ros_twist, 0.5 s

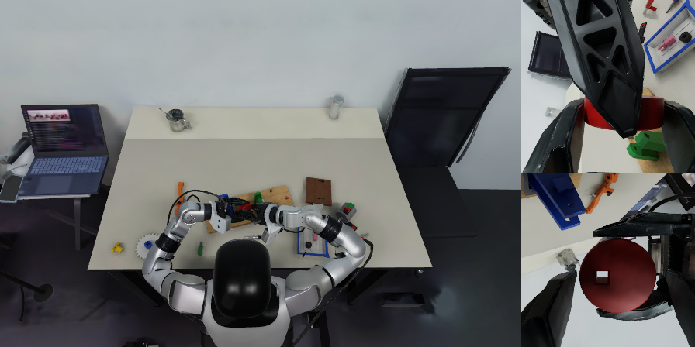R 267 7 228, 40 77 -49, -59 63 51, 62. L 271 8 220, 20 -93 -30, -54 15 -83, 47. Camera -180 -18 1068, 57 -2 -82, 0 -100 2

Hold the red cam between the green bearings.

right_twist: {linear: {x: -0.020, y: -0.038, z: 0.024}, angular: {x: -0.01, y: 0.00, z: 0.00}}
right_gripper: {position: 0.063}
left_twist: {linear: {x: -0.001, y: 0.000, z: -0.003}, angular: {x: 0.01, y: 0.00, z: 0.00}}
left_gripper: {position: 0.004}
